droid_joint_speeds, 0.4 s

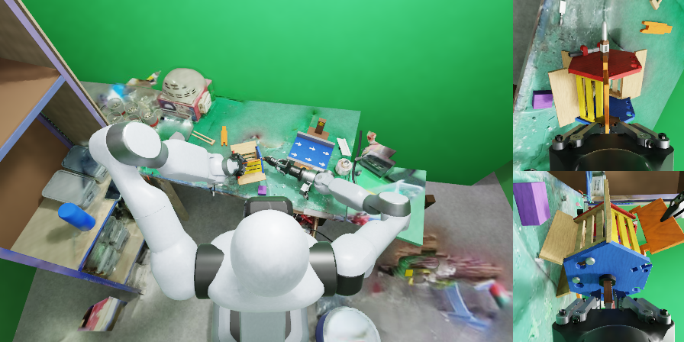R joints -8 45 -67 72 -36 21 38, 561 -40 93, 47 88 0, 1 0 100, 18. L joints -77 -71 129 -123 89 -5 15, 486 51 194, 54 -33 -77, 84 20 51, 6. Camera -128 30 1247, 48 -2 -88, -2 -100 1

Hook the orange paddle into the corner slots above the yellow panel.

[0.01, 0.00, 0.00, -0.01, 0.00, 0.03, 0.00, 1.00, 0.00, 0.00, 0.00, 0.00, 0.00, 0.00, 0.00, 1.00]
